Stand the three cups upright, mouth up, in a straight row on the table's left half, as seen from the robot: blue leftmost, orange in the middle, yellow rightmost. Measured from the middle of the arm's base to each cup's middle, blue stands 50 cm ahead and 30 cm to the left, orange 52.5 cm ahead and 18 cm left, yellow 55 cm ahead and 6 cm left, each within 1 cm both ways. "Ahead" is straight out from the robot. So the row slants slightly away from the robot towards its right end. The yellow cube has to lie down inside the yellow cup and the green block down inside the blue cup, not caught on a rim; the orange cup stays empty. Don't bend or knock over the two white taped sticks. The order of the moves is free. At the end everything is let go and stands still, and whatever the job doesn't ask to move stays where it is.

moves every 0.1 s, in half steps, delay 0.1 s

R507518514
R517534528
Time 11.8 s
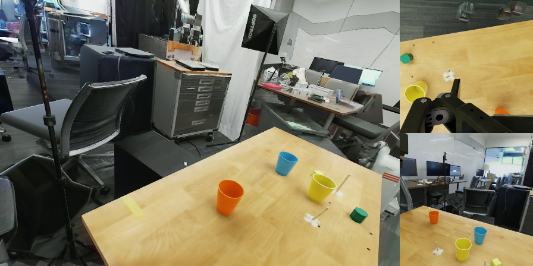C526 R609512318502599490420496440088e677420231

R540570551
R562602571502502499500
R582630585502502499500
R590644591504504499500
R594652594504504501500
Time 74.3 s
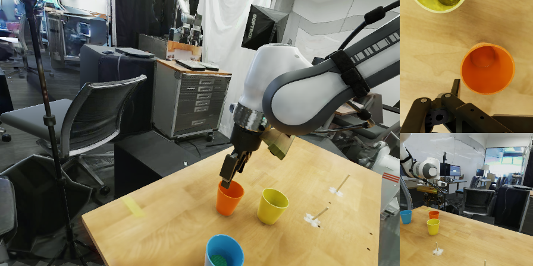C526 R536583355499600500445500417088e614451295

hold
hold
R503498501
R504498501
R504498501
R504498501
R504498501
R504498501
R504498501
R504498501
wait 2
R507500502
R511500507
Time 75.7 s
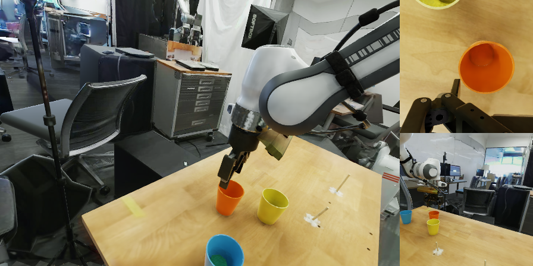C526 R536584355499600499445499417088e613452295

R512514510
R509526514
R508540510
R503550508
R498554507
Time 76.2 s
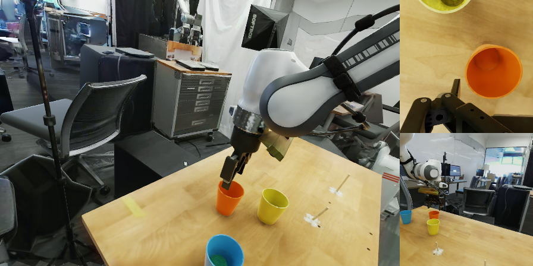C526 R538586356501600499445499417088e613453296

R491554510
R488548513
R486542514
R484534514
R484530514
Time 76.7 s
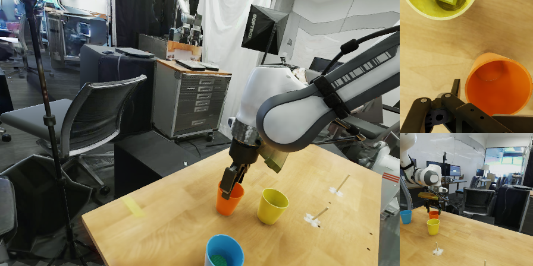C526 R540593356502600498445499417088e612457298

R489526510
R492522507
R492518507
R492514507
R492512507
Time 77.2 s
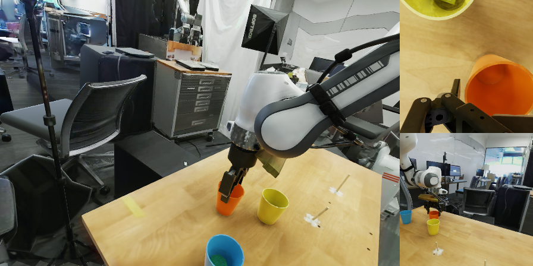C526 R540596356501600498445499417088e611458298

R492510507
R492510507
R492510507
R494510506
R497508503
R499504503
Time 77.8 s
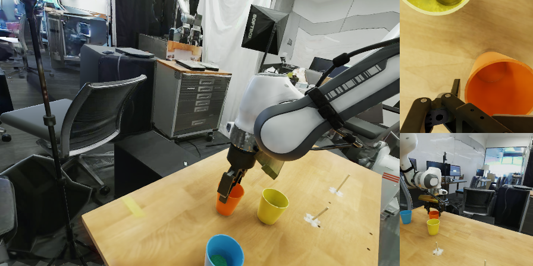C526 R539597356500600499445499417088e611459298

hold
hold
hold
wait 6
R500496500502500499460
R500496500502500499460
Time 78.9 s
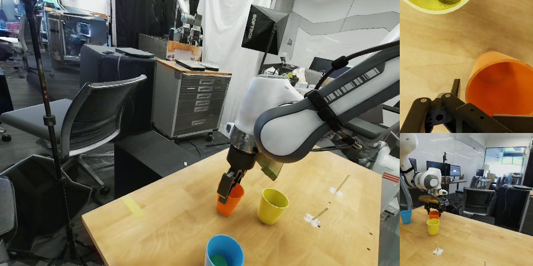C526 R539598357499600500445499417086e610459299

R500496500500502500460
R499496498500502500460
R504488494500502500460
R509480490500502500460
R512466481
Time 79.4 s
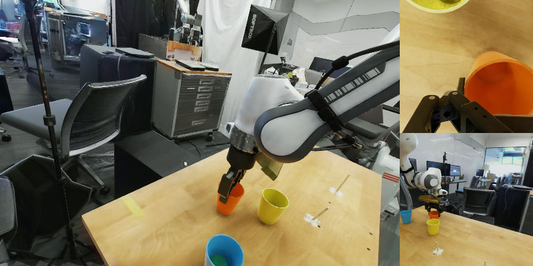C526 R539597357499600500445500416077e611459298

R517454470
R531448440
R542448410
R552462385
R558476373
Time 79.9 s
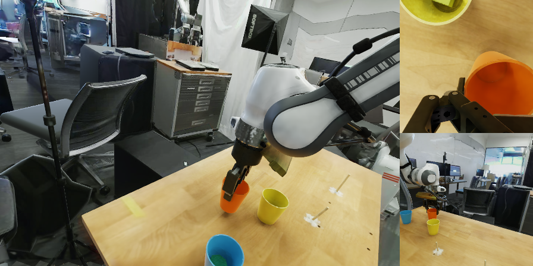C526 R540591352499600500446500416077e613453295

R556496384
R552510402
R541520430
R531526450
R521524469
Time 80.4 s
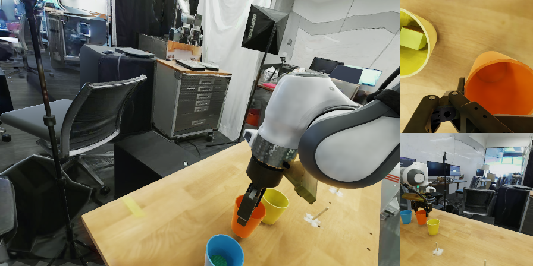C526 R547592335499600499446499416077e615445289

R514524480
R510522486
R507524489
R509524488
R512522487
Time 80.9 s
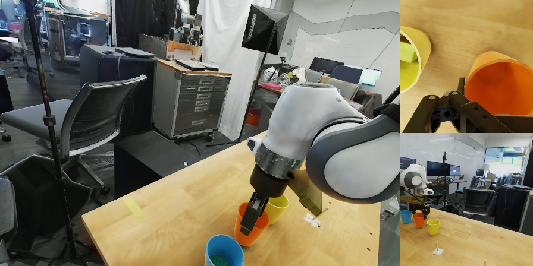C526 R549595332499600499446499416077e615445289

R511518490
R509514490
R508510493
R506508494
R506508494
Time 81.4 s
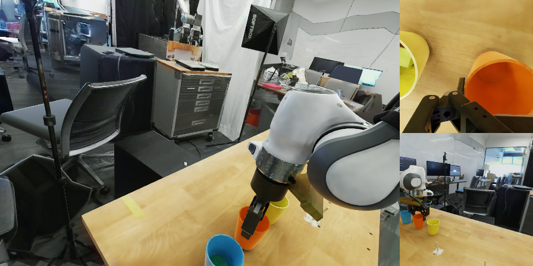C526 R549597331499600499446499416077e614446289

R504508494
R505506496
R504506499
R503504501
hold
